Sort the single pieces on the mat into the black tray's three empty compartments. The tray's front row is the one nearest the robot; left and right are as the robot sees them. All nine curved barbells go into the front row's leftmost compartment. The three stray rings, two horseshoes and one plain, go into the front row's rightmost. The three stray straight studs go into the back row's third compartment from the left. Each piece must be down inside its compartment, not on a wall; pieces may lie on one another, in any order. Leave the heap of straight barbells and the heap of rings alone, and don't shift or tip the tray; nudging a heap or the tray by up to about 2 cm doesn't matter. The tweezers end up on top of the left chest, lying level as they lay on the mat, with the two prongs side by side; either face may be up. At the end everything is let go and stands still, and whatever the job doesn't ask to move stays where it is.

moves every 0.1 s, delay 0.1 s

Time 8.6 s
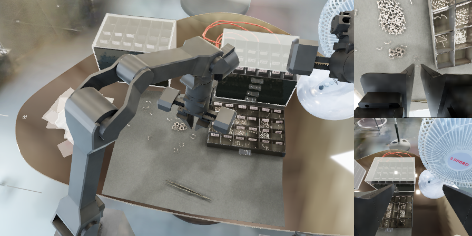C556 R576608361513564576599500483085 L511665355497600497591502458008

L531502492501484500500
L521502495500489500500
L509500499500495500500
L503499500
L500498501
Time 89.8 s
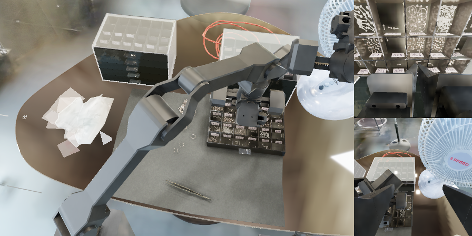C556 R576608361513564576599500483085 L544670374502596527401498516000

hold
hold
hold
L500500499501500500514
L499500498501500500510
L499498499
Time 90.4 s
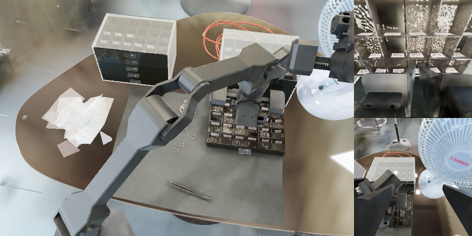C556 R576608361513564576599500483085 L544671374502596527401497516007

L500496500500500500495
L500488501
L500482500
L496487499499498500500
L492493497498497500500
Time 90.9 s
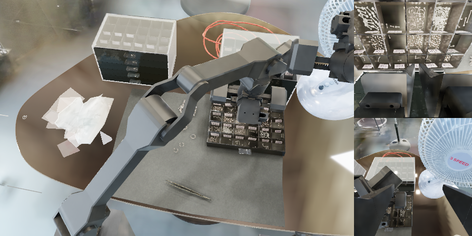C556 R576608361513564576599500483085 L544666374502596527401497516008

L479498494495493500495
L467499492493489501495
L454499488489485500500
L447500485487482499500
L443505484487480498500
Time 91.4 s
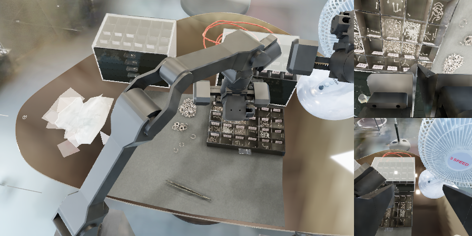C556 R576608361513564576599500483085 L529664370497599516400497499000

L444510484488481498500
L456511487490485498500
L468510491493489498500
L485506495497495498500
L495502498
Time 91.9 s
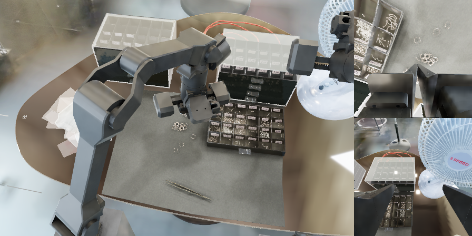C556 R576608361513564576599500483085 L507668365497600498404497473000

hold
hold
hold
hold
L501503499
L503506498
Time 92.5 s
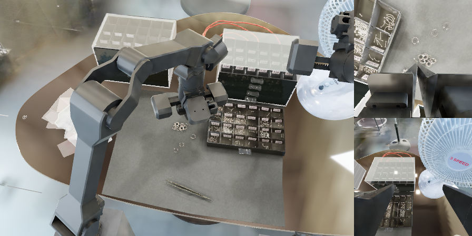C556 R576608361513564576599500483085 L506668364498600498404497472000

L503510497
L503513497
L502513499
L501512499
L500509499
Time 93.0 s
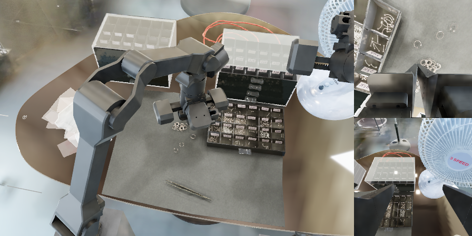C556 R576608361513564576599500483085 L508673363498600499404498472000

L499506500
L500502500
hold
L501501500
L502501501
L504501503
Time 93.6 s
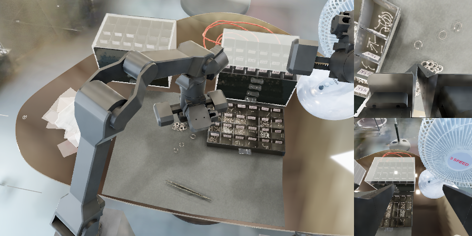C556 R576608361513564576599500483085 L508674363498600499404498472000

L505501504
L505501503
L504501502
L502500501
hold
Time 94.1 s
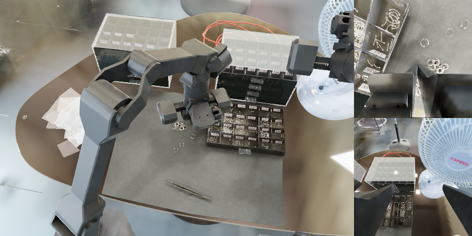C556 R576608361513564576599500483085 L510674365498600499404498472000

L500496500
L500490500
L500490501500511500520
L500492501500523500520
L498493501500540500514
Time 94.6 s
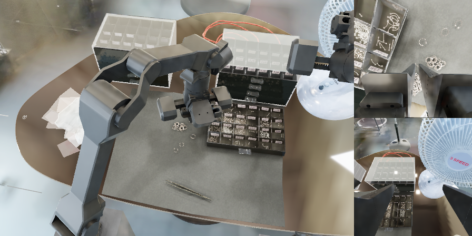C556 R576608361513564576599500483085 L510672365498600498402498481015

L498491502500549500500
L498492502500544501500
L499493502500534500500
L499496500500517500500
L500498500500506500500
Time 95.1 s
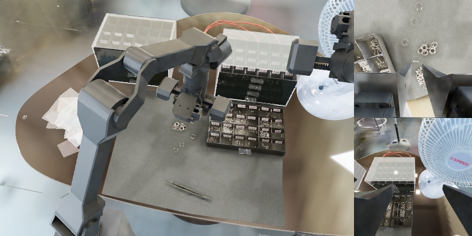C556 R576608361513564576599500483085 L509668366498600498411499546020

hold
hold
hold
hold
L500503500
L500506500
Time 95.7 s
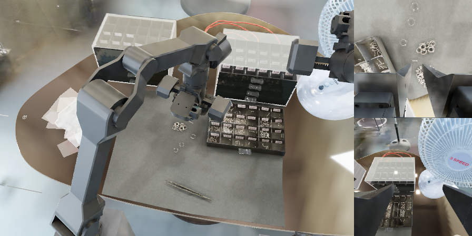C556 R576608361513564576599500483085 L509668366498600498412499548020

L500511499
L500514498
L500514498
L500513499
L500509500
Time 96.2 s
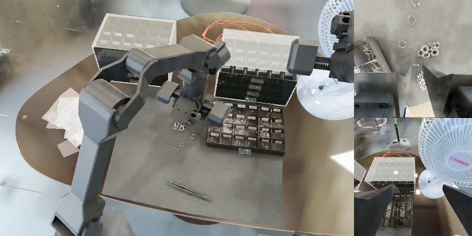C556 R576608361513564576599500483085 L509673366498600498412499548020

L500506500
L500503500500500500495
L499502499500500500495
L499501499500500500495
L498501500499500501495
